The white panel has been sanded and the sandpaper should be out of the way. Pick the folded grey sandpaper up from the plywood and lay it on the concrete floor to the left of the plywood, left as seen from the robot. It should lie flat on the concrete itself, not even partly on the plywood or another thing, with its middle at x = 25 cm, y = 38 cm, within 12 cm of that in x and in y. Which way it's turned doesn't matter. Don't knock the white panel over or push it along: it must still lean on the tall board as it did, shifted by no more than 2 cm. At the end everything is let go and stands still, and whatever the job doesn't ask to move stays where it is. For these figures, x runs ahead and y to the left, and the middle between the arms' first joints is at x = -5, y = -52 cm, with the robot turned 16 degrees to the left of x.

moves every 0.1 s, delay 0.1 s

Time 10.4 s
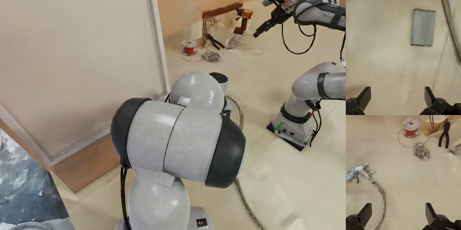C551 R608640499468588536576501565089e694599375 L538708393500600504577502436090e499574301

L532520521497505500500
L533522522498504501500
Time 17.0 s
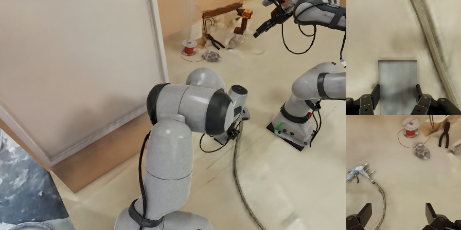C551 R608640499468588536576501565089e694599375 L567739407500600500574500432061e508597336

hold
L497488498
L493476496
L480460489
L468448480
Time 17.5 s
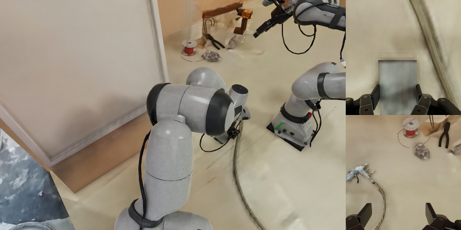C551 R608640499468588536576501565089e694599375 L566736407500600501574501432061e507595334

L458451473498499500490
L453460468498499499490
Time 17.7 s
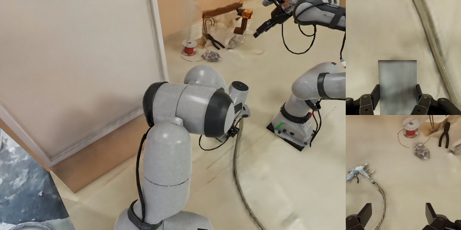C551 R608640499468588536576501565089e694599375 L561728405499600502574502433061e504590329

L453470466498498499490
L467482472498499498490
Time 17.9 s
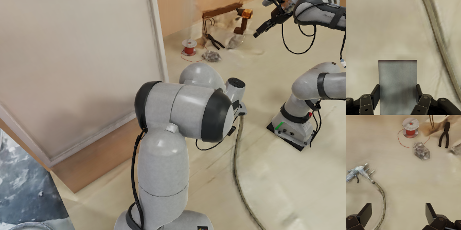C551 R608640499468588536576501565089e694599375 L553723402498600502575503434061e502585323

L470487474498498497490
L471489475498498496490
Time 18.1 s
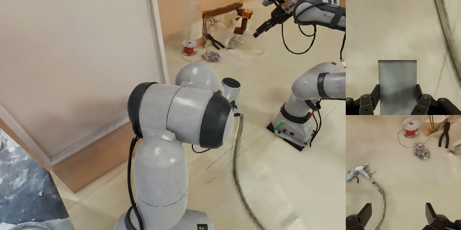C551 R608640499468588536576501565089e694599375 L548721398497600501576503436061e500582318

L467489474499497496490
L474491481500498497490
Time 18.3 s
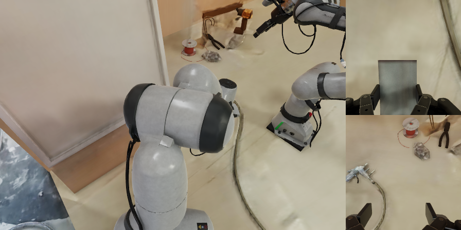C551 R608640499468588536576501565089e694599375 L543720394497600499578502437061e499579315

L471489480501497497490
L470487479501495497490
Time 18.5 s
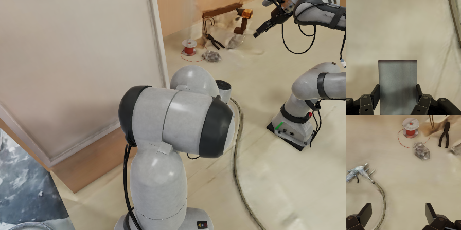C551 R608640499468588536576501565089e694599375 L538720392497600500579502439061e499578311

L466486476500494497490
L473487482501496497490
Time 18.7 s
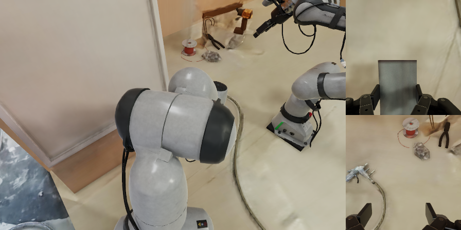C551 R608640499468588536576501565089e694599375 L533719388498600499582501442061e498576307

L471486481501495497490
L470486480502494497490
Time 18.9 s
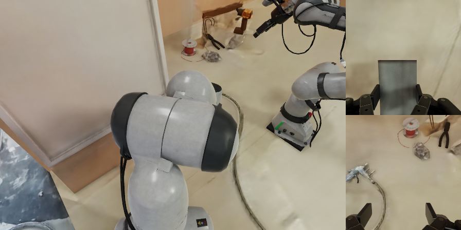C551 R608640499468588536576501565089e694599375 L529717386498600499583501445061e498574302

L465486478502492498490
L471488484502494498490
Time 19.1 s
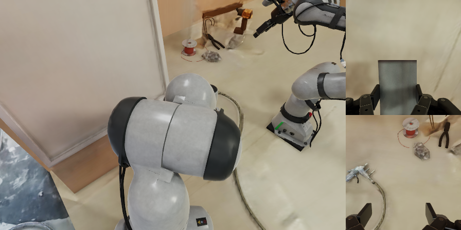C551 R608640499468588536576501565089e694599375 L524716382498600498586501449061e498573298

L469487483502493498490
L468487483502492498490
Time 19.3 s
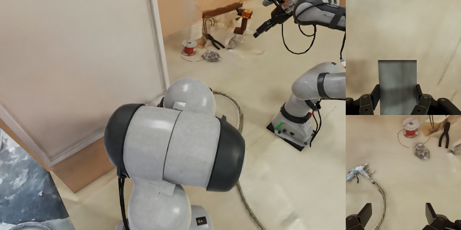C551 R608640499468588536576501565089e694599375 L519715380498600499588501452061e498572293

L463487480502490498490
L471488484502493498490
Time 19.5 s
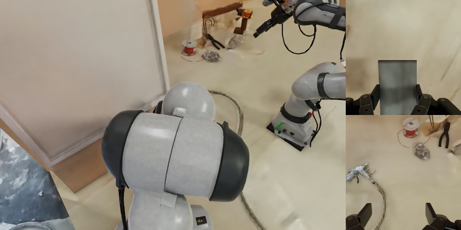C551 R608640499468588536576501565089e694599375 L514714377498600499591501458061e499571289

L469487482502492498490
L468487481501491498490
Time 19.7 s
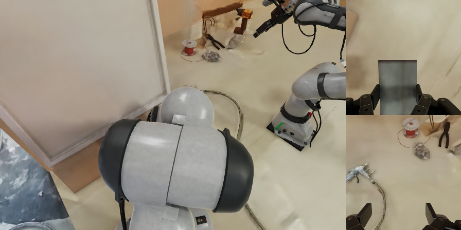C551 R608640499468588536576501565089e694599375 L509713374498600499593502462061e499571285

L464486478501489498490
L472488483501492498490
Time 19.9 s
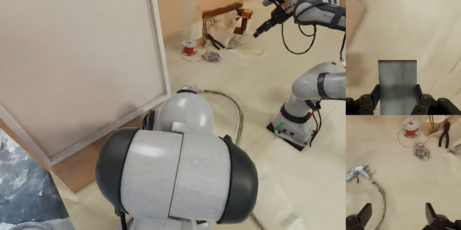C551 R608640499468588536576501565089e694599375 L504713371498600499595502468061e499571281

L471487481501491498490
L469487479501489498490
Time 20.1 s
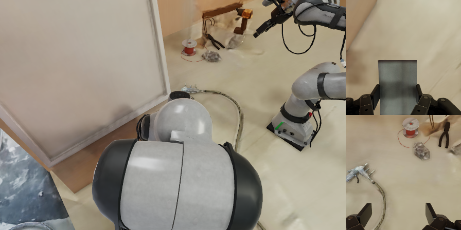C551 R608640499468588536576501565089e694599375 L499712369498600499596502473061e500571277

L464487477501487497490
L473488483502490498490
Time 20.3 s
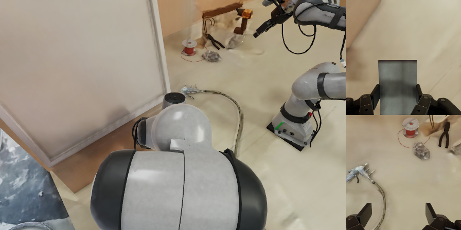C551 R608640499468588536576501565089e694599375 L494711365498600498598502480061e500571273

L472488482502489498490
L471488480502488498490
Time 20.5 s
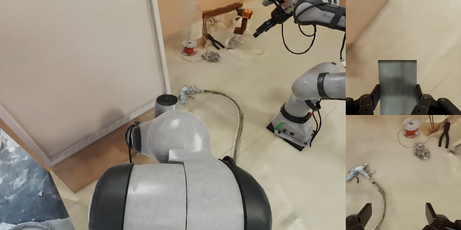C551 R608640499468588536576501565089e694599375 L490710362498600499599502485061e501571270

L468488478502486498490
L463488476502484498490
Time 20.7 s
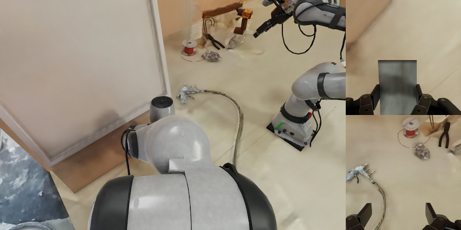C551 R608640499468588536576501565089e694599375 L485709359498600498600502492061e501572266

L462487475502483498490
L464488476502483498490
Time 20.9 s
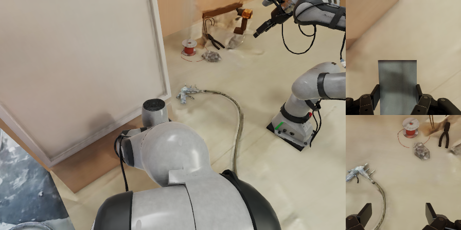C551 R608640499468588536576501565089e694599375 L479709355499600498600501500061e503572263

L464488475502483499490
L463488475502482500490
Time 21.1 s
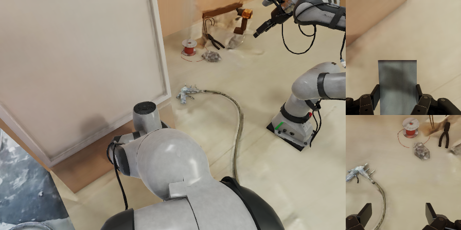C551 R608640499468588536576501565089e694599375 L473708352500600498600500509061e504573260

L465489476502484500490
L463489475502484500490
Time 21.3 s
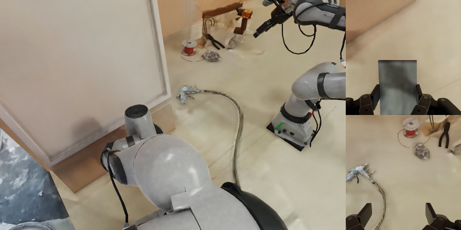C551 R608640499468588536576501565089e694599375 L468707348501600499598500518061e506574257

L460489474501483501490
L461490475501484501490
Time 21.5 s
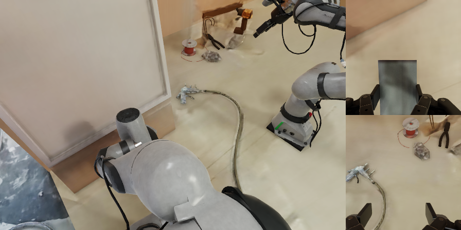C551 R608640499468588536576501565089e694599375 L463707344501600499596499527061e508575256

L460490474500484502490
L459491473500484502490
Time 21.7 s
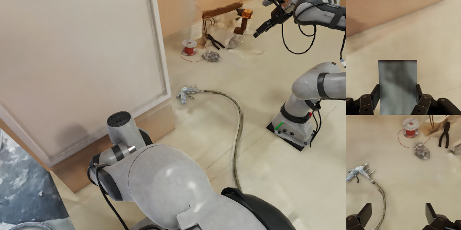C551 R608640499468588536576501565089e694599375 L458706340501600500594499535061e510576255

L461491474500485502490
L460491473500484501490
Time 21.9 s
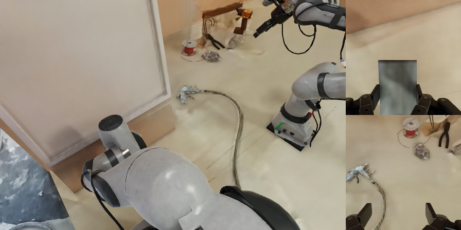C551 R608640499468588536576501565089e694599375 L452706337501600499590499543061e512576256

L459492471500483501490
L460492472500484501490
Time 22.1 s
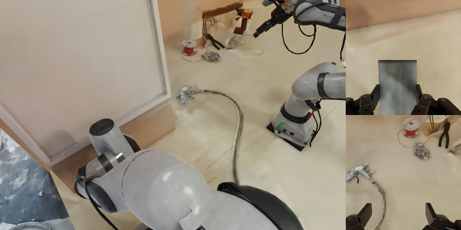C551 R608640499468588536576501565089e694599375 L447706333501600500586499551061e513576257

L459492471500484502490
L458492471500484502490
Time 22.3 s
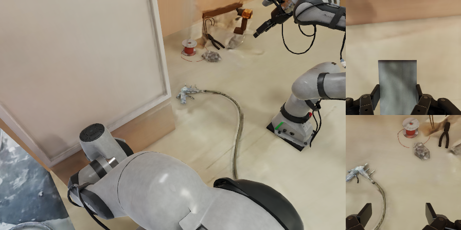C551 R608640499468588536576501565089e694599375 L442706328501600500582499558061e514576258

L457492472500484502490
L454492473500484501490
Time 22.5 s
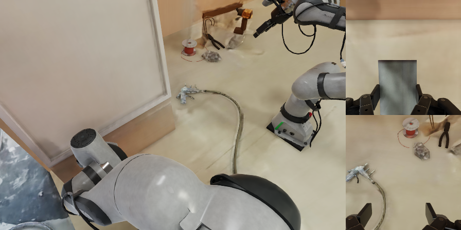C551 R608640499468588536576501565089e694599375 L438706323501600500576499565061e515576259

L451493473500484501490
L449495472500484501490
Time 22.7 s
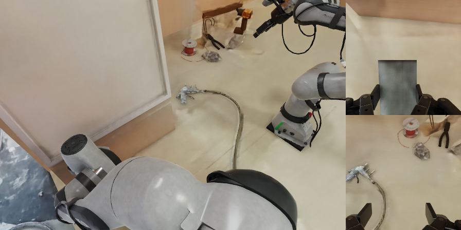C551 R608640499468588536576501565089e694599375 L433705319500600501571499571061e516576260

L459498480499489500490
L459500480498490500490
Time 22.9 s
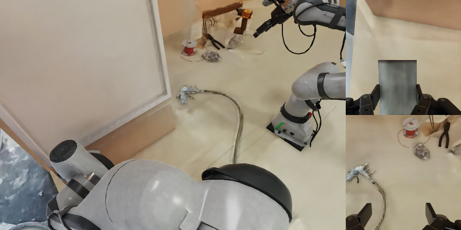C551 R608640499468588536576501565089e694599375 L427704315500600502565499576061e515575262

L456501478498489500490
L450501474498487500490
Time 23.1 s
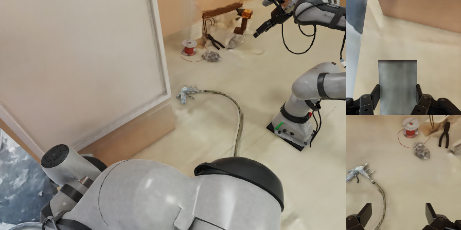C551 R608640499468588536576501565089e694599375 L424704312499600501561499579061e513574264

L457501478498490499490
L455502477498490499490
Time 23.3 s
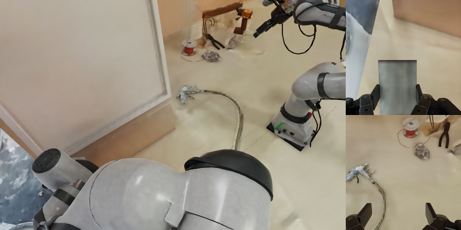C551 R608640499468588536576501565089e694599375 L419704309499600502555499583061e511573266

L452503477498490499490
L447504474498489500490
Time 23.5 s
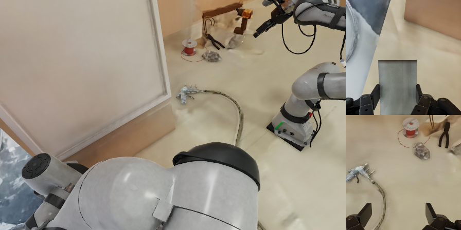C551 R608640499468588536576501565089e694599375 L415704306500600502551499586061e507572267

L455504479498492499490
L453506479497492499490
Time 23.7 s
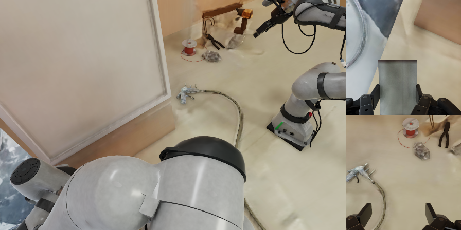C551 R608640499468588536576501565089e694599375 L409705303499600502546498589061e503572269

L450507480497492499490
L444508478498491500490
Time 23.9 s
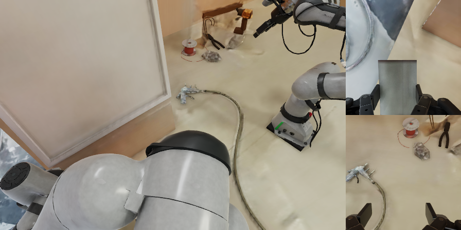C551 R608640499468588536576501565089e694599375 L405705301500600502542498591061e499571271

L452507482498493500490
L450510484498493499490
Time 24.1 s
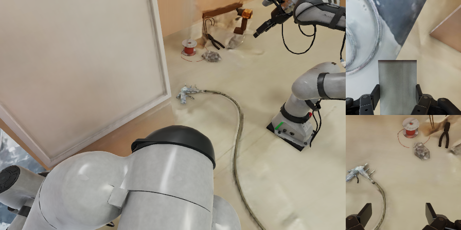C551 R608640499468588536576501565089e694599375 L399705298499600502538499592061e494571273

L447511488498493499490
L441513489499492499490
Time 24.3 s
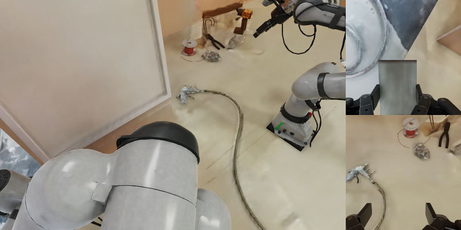C551 R608640499468588536576501565089e694599375 L394706296499600501535500594061e489571274

L450512492499494499490
L449515497500494499490
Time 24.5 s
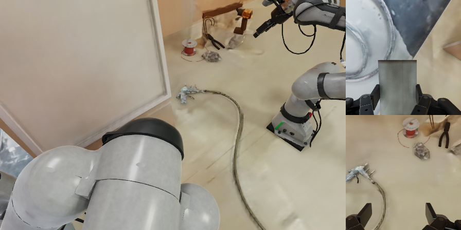C551 R608640499468588536576501565089e694599375 L388707294499600500532501595061e483571276

L447517502500494499490
L442518505501494499490
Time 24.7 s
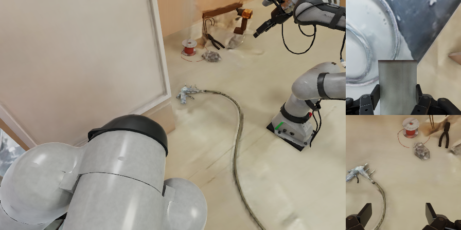C551 R608640499468588536576501565089e694599375 L383708294499600499530501595061e478572278

L451516504501496499490
L451519509501497499490
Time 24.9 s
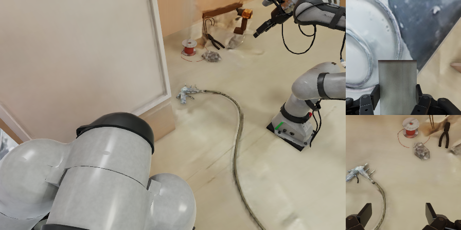C551 R608640499468588536576501565089e694599375 L377710295499600499527501596061e472573281

L450521514501497499490
L447522519501497499490
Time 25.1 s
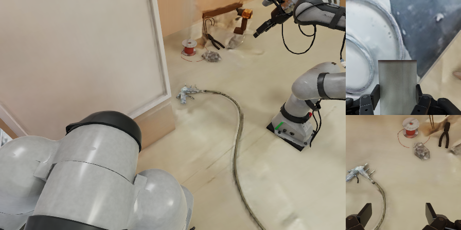C551 R608640499468588536576501565089e694599375 L372712295500600499526502597061e467575283

L455519518
L455522522
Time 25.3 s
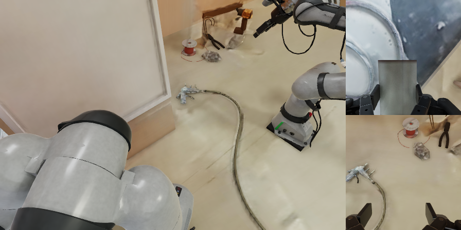C551 R608640499468588536576501565089e694599375 L366713297499600498525502597061e462577285

L455524525
L453525529
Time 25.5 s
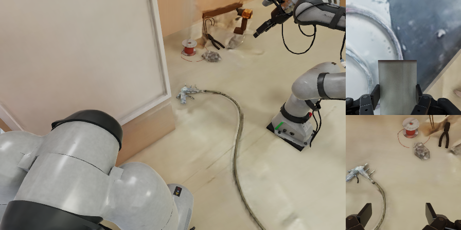C551 R608640499468588536576501565089e694599375 L362715299499600498525502597061e457579287

L461521525
L460523526
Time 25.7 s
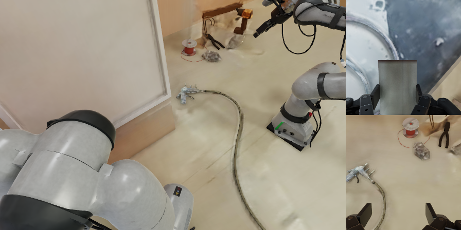C551 R608640499468588536576501565089e694599375 L357718303498600498525502597061e453581289

L459524527
L455525530502500498490
